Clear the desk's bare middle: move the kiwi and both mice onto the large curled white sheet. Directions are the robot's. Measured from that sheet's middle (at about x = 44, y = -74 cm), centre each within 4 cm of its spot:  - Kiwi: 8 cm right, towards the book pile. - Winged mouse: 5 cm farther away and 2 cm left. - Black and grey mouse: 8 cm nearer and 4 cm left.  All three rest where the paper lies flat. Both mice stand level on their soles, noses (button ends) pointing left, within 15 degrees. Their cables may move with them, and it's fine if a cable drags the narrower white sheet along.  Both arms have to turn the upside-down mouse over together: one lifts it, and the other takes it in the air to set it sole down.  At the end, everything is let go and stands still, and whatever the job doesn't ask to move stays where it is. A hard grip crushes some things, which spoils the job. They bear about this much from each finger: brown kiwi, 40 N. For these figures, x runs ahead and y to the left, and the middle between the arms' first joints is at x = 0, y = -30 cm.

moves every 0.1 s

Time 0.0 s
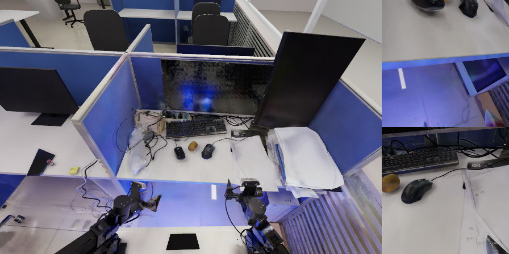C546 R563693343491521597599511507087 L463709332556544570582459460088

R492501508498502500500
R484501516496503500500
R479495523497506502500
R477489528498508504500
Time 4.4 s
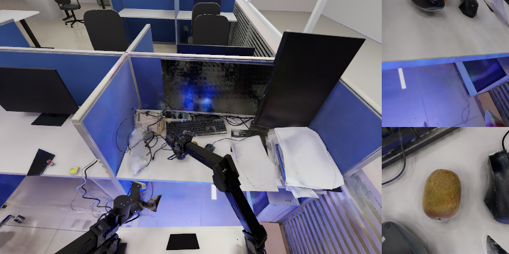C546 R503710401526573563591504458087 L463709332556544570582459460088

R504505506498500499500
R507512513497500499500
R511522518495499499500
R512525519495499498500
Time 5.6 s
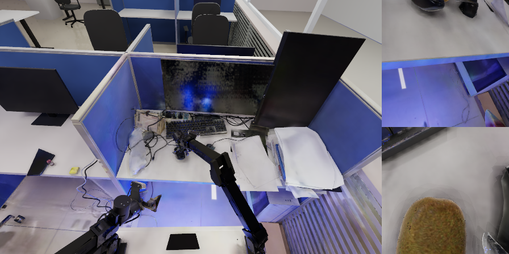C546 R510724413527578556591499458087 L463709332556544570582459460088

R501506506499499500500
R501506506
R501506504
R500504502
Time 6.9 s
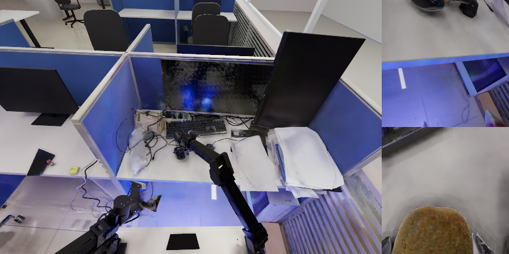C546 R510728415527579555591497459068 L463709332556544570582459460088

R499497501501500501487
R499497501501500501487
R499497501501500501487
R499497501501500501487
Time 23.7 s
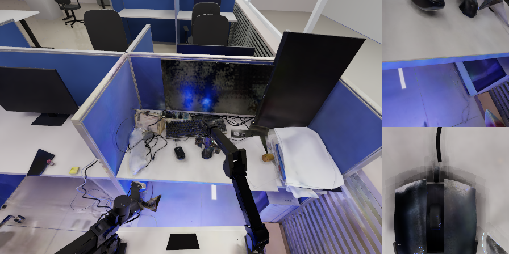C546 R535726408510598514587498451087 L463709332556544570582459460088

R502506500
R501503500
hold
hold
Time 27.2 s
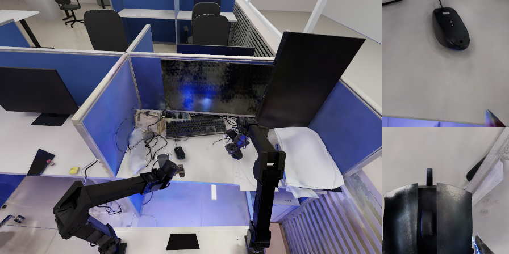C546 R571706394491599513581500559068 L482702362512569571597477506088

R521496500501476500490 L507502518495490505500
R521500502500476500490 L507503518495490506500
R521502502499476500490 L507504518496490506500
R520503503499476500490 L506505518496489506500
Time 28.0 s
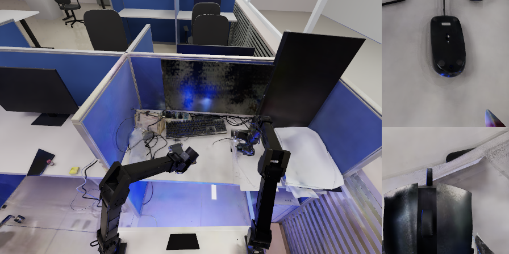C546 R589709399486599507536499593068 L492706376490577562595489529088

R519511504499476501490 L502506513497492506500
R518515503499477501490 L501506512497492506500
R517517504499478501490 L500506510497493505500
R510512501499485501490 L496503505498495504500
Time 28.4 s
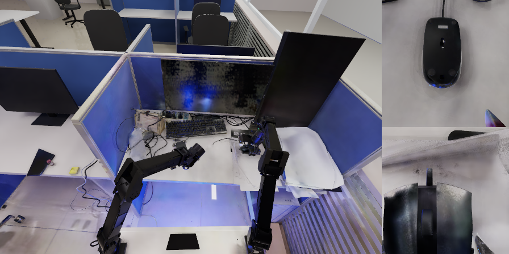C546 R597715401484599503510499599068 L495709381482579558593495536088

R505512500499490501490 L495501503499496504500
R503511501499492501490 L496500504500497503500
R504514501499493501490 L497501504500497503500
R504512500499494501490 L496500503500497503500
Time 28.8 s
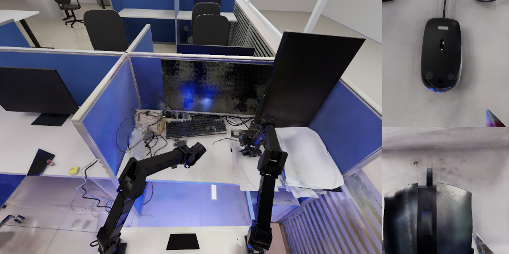C546 R599721402484599500500500600068 L495710382480580557592496539088

R502506501500496500490 L496499502500498503500
R501505501 L495499502500498503500
R500505501500498500490 L495499502500498503500
R499507500 L495499502500498503500
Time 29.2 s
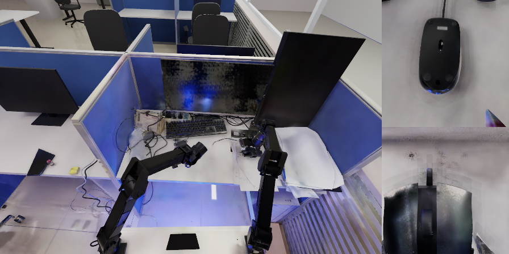C546 R600723403484599501497499600068 L496710383478580556592497539088

R499508499499498501490 L495499502500498503500
R500507499 L496499502500498503500
R500505499 L495499502500498502500
R499502499 L494499501501498502500
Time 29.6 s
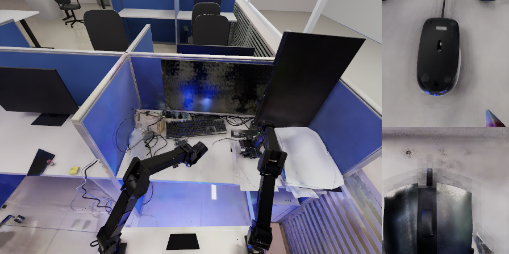C546 R600726403484599500496499600068 L496711384477580555591498540088

R498501499 L495498501
R498500499 L495498500
R498499498 L495497500
R498499498 L495498500
R498499498 L495498500
R498499498 L496497500
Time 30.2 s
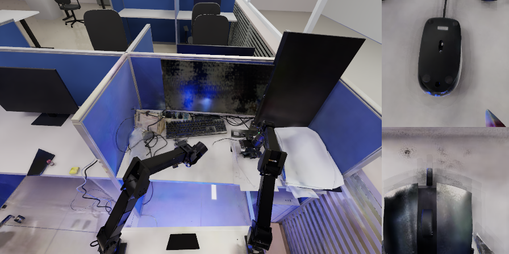C546 R600726403484599500496499600068 L496711384477580555591498541088

R498499498 L496497501
R498499498 L496497501
R498499498 L496497501
R498499498 L496497501
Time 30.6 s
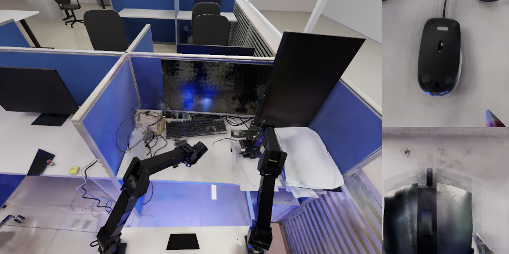C546 R600726403483599500496499600068 L496711384477580555591498541088

L495497500
L495497500
L496498500
L496498500
L496498500
L496498500
L496498500
L497498500
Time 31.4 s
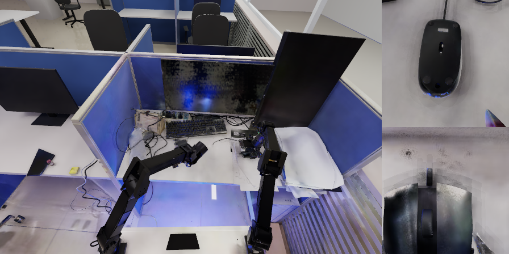C546 R600726403483599500496499600068 L496710384477580555591498541088

L496498500
L497498500
L498499500
L498499500
L498499500
L498499500
L496505506500501501500
L495512512500503501500
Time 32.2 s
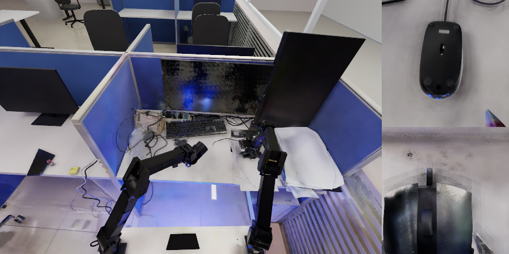C546 R600726403483599500496499600068 L495711385476579556591499541088

L495521518500504501500
L495524519499504500500
L498520516499504499500
L500517513500504499500
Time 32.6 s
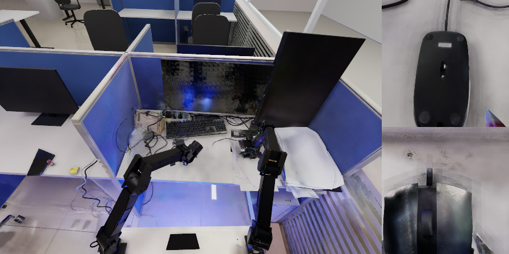C546 R600726403483599500496499600068 L492719392477579556592500539088

L501515510500504499500
L501514508499503499500
L501511507
L501508506
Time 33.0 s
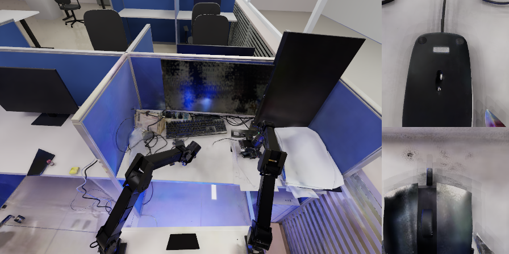C546 R600726403483599500496499600068 L491723395477579556593500537088

L502506505
L502505505
L501506505
L501507505500502499500
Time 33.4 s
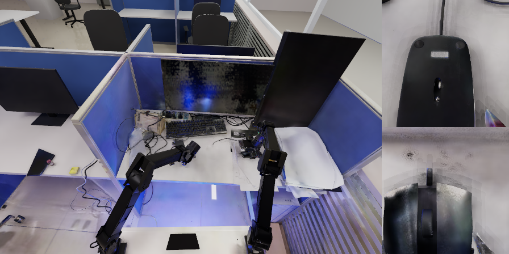C546 R600726403483599500496499600068 L490725396478579557593500537088

L502505504
L502504502
L502503500
L502503500
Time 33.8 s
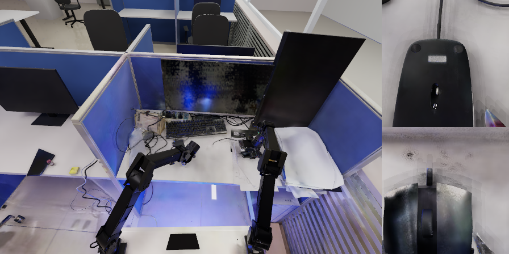C546 R600726403483599500496499600068 L490726397478579557593500536088

L502502500
L502502500
L502502500
L502502500
L502502500
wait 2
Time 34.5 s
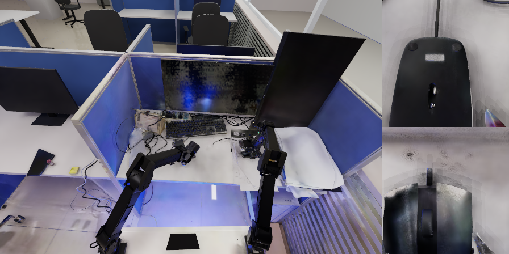C546 R600726403483599500496499600068 L491726397479579557594499535088

hold
L500500499499501500460
L500500499500500500460
L500500499500500500460
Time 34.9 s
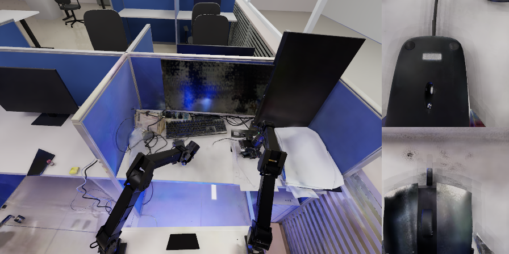C546 R600726403483599500496499600068 L491727397480580557594499535060

L500500500500500500471
L500500500500500500471
L500500500500500500471
L500499500
L499499500
L500500499
L500500499
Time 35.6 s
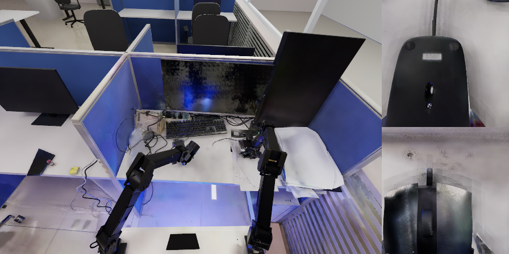C546 R600726403483599500496499600068 L491727397480580557594499535060

R500500501500499500521 L500489498500500498490
R501500501500499500521 L500478496500499496490
R500501500499500500517 L503465495501499491490
R500504499 L505457495503498487490
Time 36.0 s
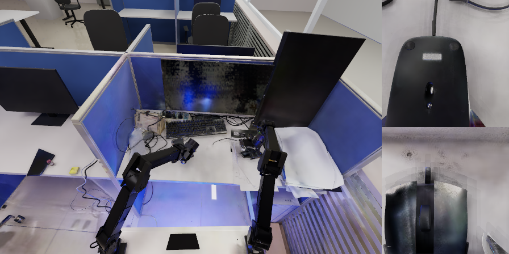C546 R600724403483599501495498600087 L492719396485581557594493534060

R500505498 L504464496503498488490
R500494497501501500500 L506468496503497485490
R499483496504502500500 L508467496503497481490
R495465494507508502500 L511464498504497478490
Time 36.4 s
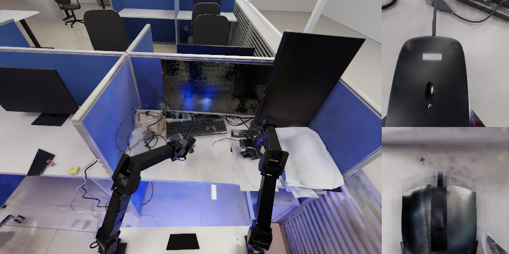C546 R599721401482598502497498600087 L494708394499581558589474537060

R491457492507513505500 L513465500505497477490
R487462489503516509500 L513471500505497476490
R484469488500518511500 L513473500505497476490
R482478487497519513500 L513474501505497476490
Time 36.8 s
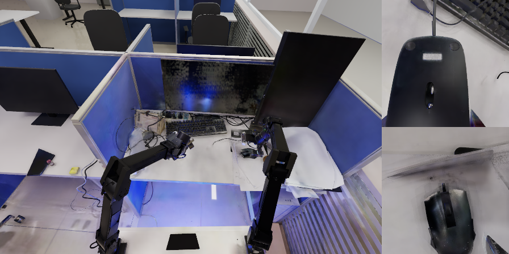C546 R593706396473596510516494598087 L498700393519576562577450538060

R480481487495519513500 L514475501505497476490
R478484490493518513500 L513478500505497476490
R477486492492518512500 L513478500505497475490
R474487494490517512500 L513478501506497475490
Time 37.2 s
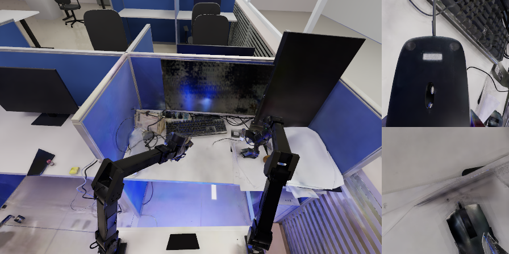C546 R587700393463592510535504593087 L501696392534568565562432539060

R473487495489517512500 L513478501506497475490
R473488496488517512500 L513479501506498475490
R473489497488517511500 L513479500506498474490
R473489498487517511500 L512479500506498474490
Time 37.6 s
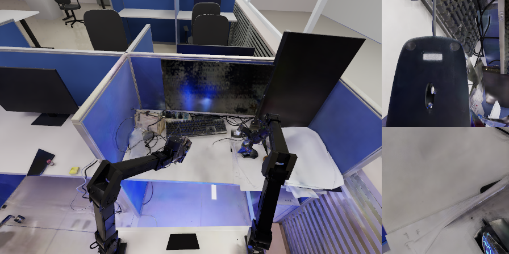C546 R575694391451587507554524581087 L505693391549551570536414537060

R472490499487517511500 L512478500506498474490
R472490500486516511500 L512478500506498474490
R472491500486516511500 L511478500506497474490
R471492500486516511500 L511480500506497475490
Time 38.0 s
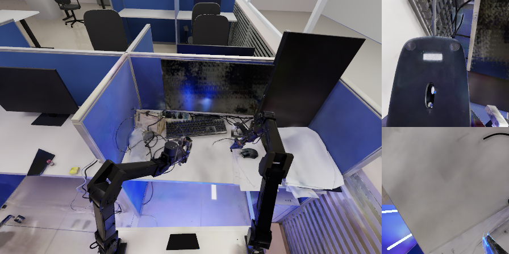C546 R566690391443582504563541567087 L507689391557534575512407534060

R471492501486516511500 L512483498505498475490
R471491501486516511500 L511484497506499475490
R472490502486516511500 L510483497506499474490
R472489503486516510500 L509483497506498475490
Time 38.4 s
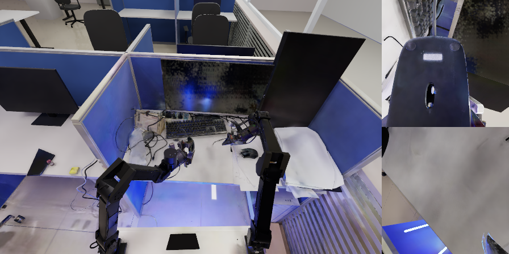C546 R555687390434575502568559544087 L511688390561515578485406530060

R471489503486516510500 L509483497506498476490
R471489503486516511500 L507484497505498478490
R471489504487516511500 L505485497505499480490
R471489505487516511500 L504486497504499484490
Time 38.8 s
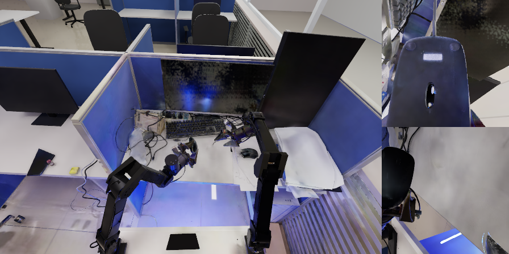C546 R543683391425566503566574516087 L514686389560495580460412525060

R471488506488515510500 L503487497504499487490
R482492506492510507500 L502488498503500492490
R485493506493509506500 L501489499503500495490
R485495505492509506500 L501490499502500497490
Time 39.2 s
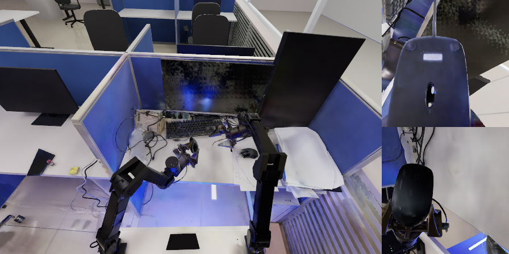C546 R536680391421561506561579500087 L514685389559491580454414523060

R483494504493509507500 L501491499502501497490
R484493504495508506500 L501492499502501497490
R488494505496507505500 L501492499502501497490
R490495505497505504500 L501491499502501497490
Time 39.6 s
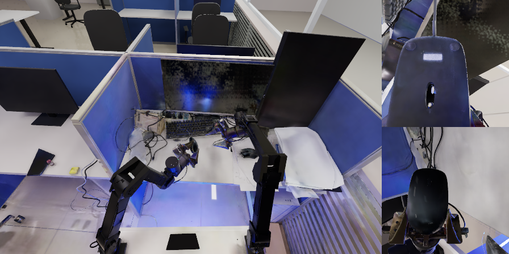C546 R530678392418556509555582486087 L514685389558490581454414523060

R492496505497504504500 L501491499502501498490
R494497504498503503500 L501492499502501498490
R494497503498503503500 L501492499502501498490
R493497503498503503500 L501492499502501498490
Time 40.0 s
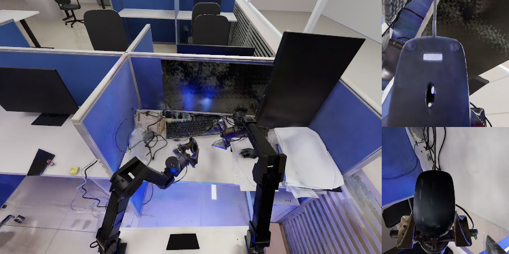C546 R528678392417554510552583480087 L514685389558490581454415523060

R493496504499503503500 L501492499502501498490
R495497504 L501492499502501498490
R498498503 L501492499502501498490
R499499503 L501494499
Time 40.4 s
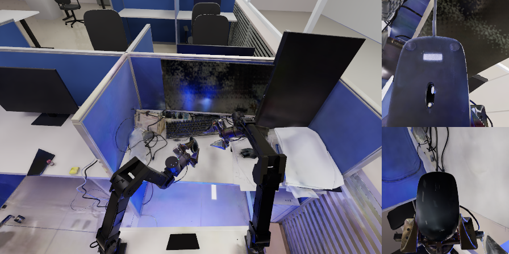C546 R527677392416553511550583477087 L514684389559489580453415523060

R499499503 L500496499
R499499503 L500496499
R499499503 L500496499
R499499503 L500497499
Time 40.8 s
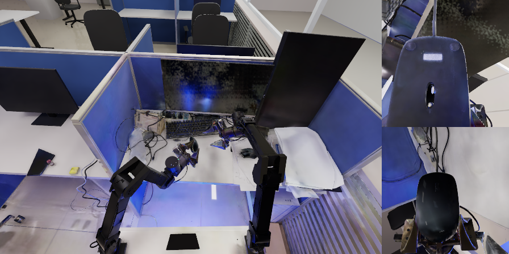C546 R527677393416553512550584477087 L514684389559489580453415522060

R500499502 L500497499
L500497499
L500497499
L500497499
L500498499
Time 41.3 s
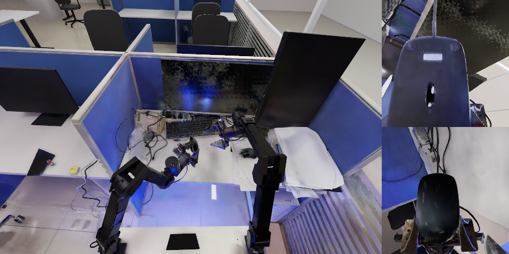C546 R527677393416553512550584478087 L514684389559488580453415522060

L500498500
hold
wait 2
R493505501
R486509503499500500500
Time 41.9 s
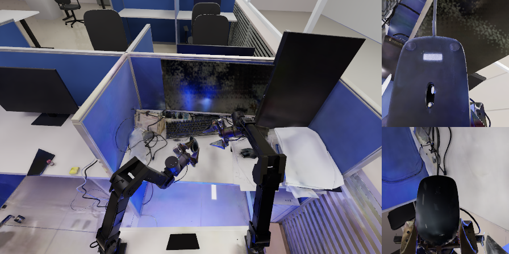C546 R525677393416552512549584479087 L514683389559488580452415522060

R478514503
R477516504
R482515504
R487513505499502498500
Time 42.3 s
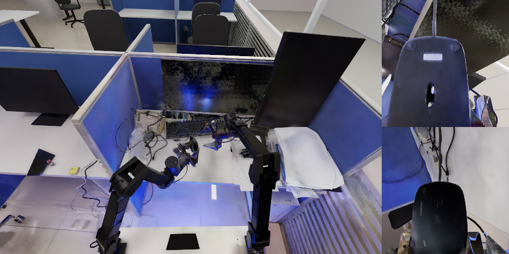C546 R517681394415551511548585478087 L514683389559488580452415522060

R489512504499503498500
R490512503499502498500
R492510503
R495507503
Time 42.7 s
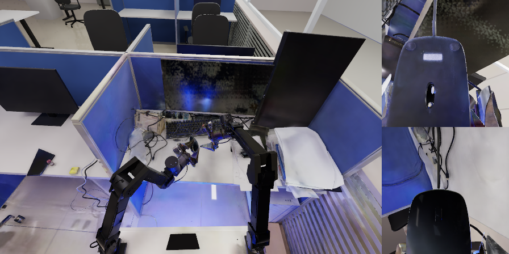C546 R513683394415552511548585478087 L514683389559488580452415522060

R496508503
R495508502
R494509502
R494509502
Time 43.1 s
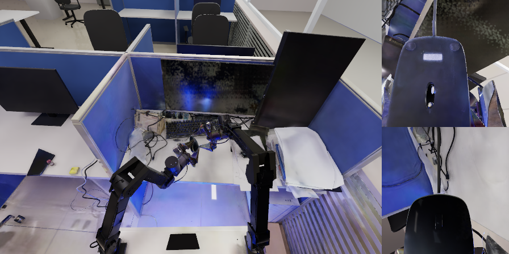C546 R511685395415552511548585478087 L514683389559488580452415522060

R496507502
R499506502
R501505502
R501505501
R501504501
R501504501
R501504501
R501504501
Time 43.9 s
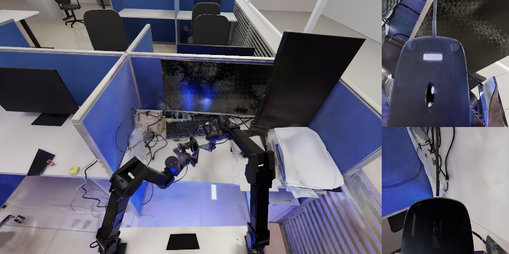C546 R510686395415552511548585478087 L514683389559488580452415522060

R501504501
R501502501
hold
hold
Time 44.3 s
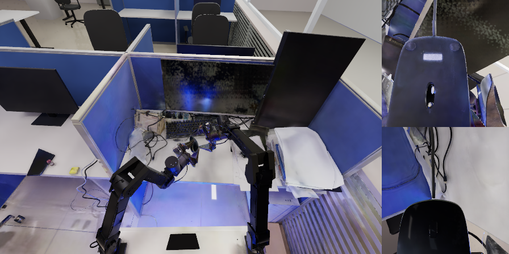C546 R511686395416553512549584477087 L514683389559488580452415522060

R500501500500500500460
R500501500500500500460
R500500500500500500460
R499499500500500500472
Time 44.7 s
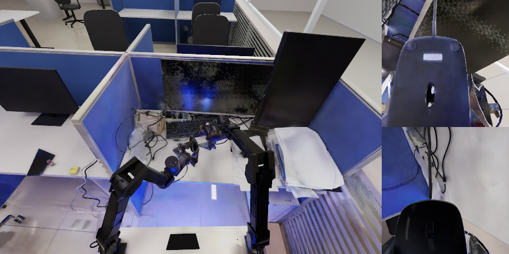C546 R511687395416553512550584477059 L514683389558488580452415522060

R499499500500500500472
R500500500500500500472
hold
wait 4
L501501499500500500529
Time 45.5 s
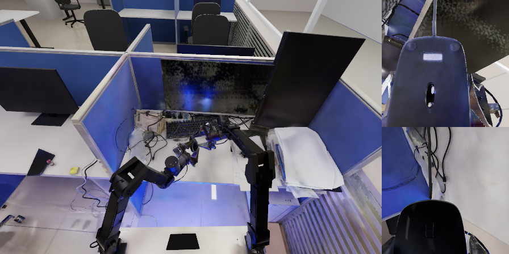C546 R511687395416553512550584477059 L514683389559488580452415522062

L501501499500500500529
L500501500500500500523
L499501501500499500505
L498501502
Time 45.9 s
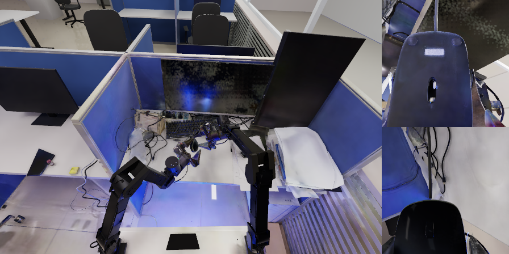C546 R511687395416554512550583477059 L515683389559487579452415522087

L498501502
L498501502
L498501502
L498501501
R509494498501498500490 L494502497
R519490496502496499490 L491503492
R530488493505492496490 L488502487
R536489491508489494490 L487500484
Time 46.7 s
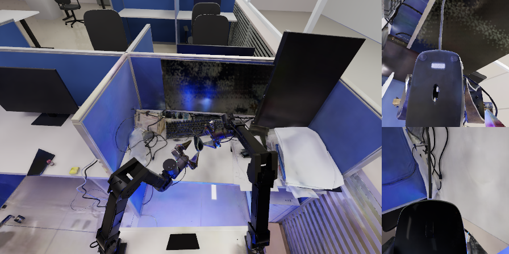C546 R519683395418556510554582483059 L512684385559488580453415523087

R526494490506491495490 L490500488
R524499489507489494490 L490501489
R529499489510486491490 L489501487
R535501489512484489490 L489501488
